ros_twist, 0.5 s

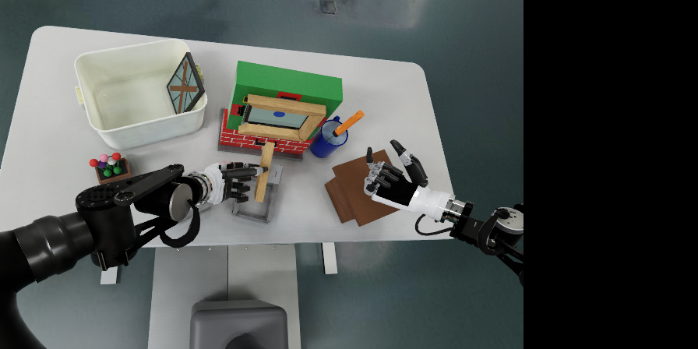R 448 -184 224, 95 26 19, 9 35 -93, 48, tips -67 114 177, -73 181 191, -67 123 143, -86 121 132, -107 126 124. L 416 43 140, 40 -92 4, 39 13 -91, 18, tips 31 116 190, 33 172 200, 40 128 150, 61 130 141, 82 136 135. Camera 195 170 748, 31 -19 -93, 0 -98 20

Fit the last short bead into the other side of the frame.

right_twist: {linear: {x: 0.000, y: 0.000, z: 0.000}, angular: {x: 0.00, y: 0.00, z: 0.00}}
right_gripper: {position: 0.051}
right_thumb: {thumb_x: 0.000, thumb_y: 0.000, thumb_z: 0.000}
right_index: {index_x: 0.000, index_y: 0.000, index_z: 0.000}
right_middle: {middle_x: 0.000, middle_y: 0.000, middle_z: 0.000}
right_ring: {ring_x: 0.000, ring_y: 0.000, ring_z: 0.000}
right_little: {little_x: 0.000, little_y: 0.000, little_z: 0.000}
left_twist: {linear: {x: 0.005, y: 0.009, z: 0.016}, angular: {x: -0.45, y: 0.40, z: 0.40}}
left_gripper: {position: 0.000}
left_thumb: {thumb_x: 0.000, thumb_y: 0.000, thumb_z: 0.000}
left_index: {index_x: 0.000, index_y: 0.000, index_z: 0.000}
left_middle: {middle_x: 0.000, middle_y: 0.000, middle_z: 0.000}
left_ring: {ring_x: 0.000, ring_y: 0.000, ring_z: 0.000}
left_little: {little_x: 0.000, little_y: 0.000, little_z: 0.000}
